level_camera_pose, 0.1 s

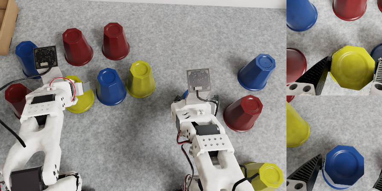R 102 498 215, -6 73 68, 100 1 8, 73. L -153 500 241, -10 81 57, 98 0 18, 56. Camera 559, 2 91 41, 100 -2 0
R526624304494573568600501508073 L462625310490581557598500518056

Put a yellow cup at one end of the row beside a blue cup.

R526626303494573568600501508032 L462626309490581557598500518071
